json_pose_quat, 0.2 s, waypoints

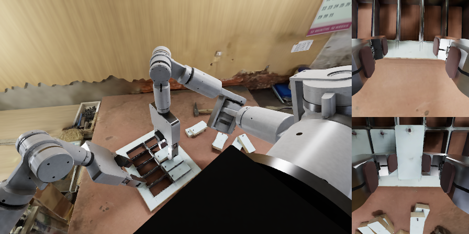R 409 -297 48, 0 0 -100, 100 -10 0, 51. L 419 -121 39, -3 -42 -91, -100 7 0, 102. Base. Head -41 47. Camera 47 -38 774, 51 -45 -73, -66 -75 0
{"right": {"position": [0.409, -0.297, 0.048], "rotation": [0.001, 0.741, 0.671, -0.003], "gripper": 0.051}, "left": {"position": [0.419, -0.121, 0.039], "rotation": [0.156, 0.667, -0.713, 0.148], "gripper": 0.102}, "base": [0.000, 0.000, 0.000], "head": [-0.716, 0.817]}

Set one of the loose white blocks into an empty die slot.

{"right": {"position": [0.412, -0.298, 0.045], "rotation": [0.004, 0.742, 0.671, -0.002], "gripper": 0.050}, "left": {"rotation": [0.155, 0.667, -0.713, 0.148]}, "head": [-0.714, 0.818]}
